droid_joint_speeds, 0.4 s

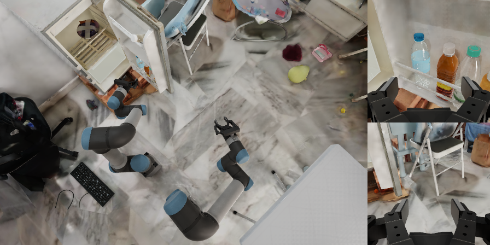R joints -183 -86 114 -157 -33 -46, 560 59 668, 39 82 -42, 90 -43 -1, 54. L joints -132 -75 126 -204 -105 6, 365 750 559, 77 46 -44, 52 -85 2, 78. Camera 162 -10 1843, 18 18 -97, 71 -70 0

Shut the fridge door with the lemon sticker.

[0.00, 0.00, 0.00, 0.00, 0.00, 0.00, 0.37, -0.23, -0.21, 0.15, 0.00, 0.33, -0.16, 0.08]
